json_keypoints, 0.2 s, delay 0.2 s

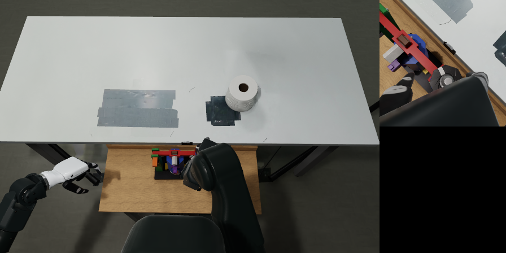R 465 -55 163, 40 35 -85, 74 -67 7, 70, tips -15 66 196, -7 148 189, -19 101 133, -40 110 125, -61 122 120. L 324 311 175, -34 -70 -63, 90 -45 2, 62, tips 62 75 159, 54 169 157, 50 112 118, 72 114 107, 94 120 97. Camera 77 -37 1145, 44 2 -90, 5 -100 0
{"right": {"points": [416.8, -96.8, 265.3, 431.3, -25.0, 160.1, 497.8, -85.4, 166.5], "thumb": [-14.6, 65.8, 196.2], "index": [-7.3, 148.1, 189.0], "middle": [-18.6, 100.6, 133.4], "ring": [-40.0, 109.8, 125.4], "little": [-60.8, 122.2, 120.1]}, "left": {"points": [364.7, 395.4, 250.7, 360.9, 292.9, 176.0, 287.4, 329.5, 174.7], "thumb": [61.7, 75.3, 159.2], "index": [54.4, 169.1, 156.9], "middle": [50.3, 112.0, 117.9], "ring": [71.8, 114.1, 107.0], "little": [94.1, 119.6, 96.7]}}

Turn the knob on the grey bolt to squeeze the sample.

{"right": {"points": [432.6, -115.2, 267.9, 422.9, -40.8, 162.9, 508.8, -80.3, 169.9], "thumb": [-14.6, 66.1, 196.2], "index": [-7.4, 147.9, 189.0]}, "left": {"points": [364.5, 395.5, 250.8, 362.2, 292.5, 176.1, 285.9, 330.5, 174.7], "thumb": [61.7, 75.7, 159.3], "index": [54.3, 168.6, 157.0], "middle": [50.3, 112.0, 117.8], "ring": [71.7, 114.1, 106.9]}}
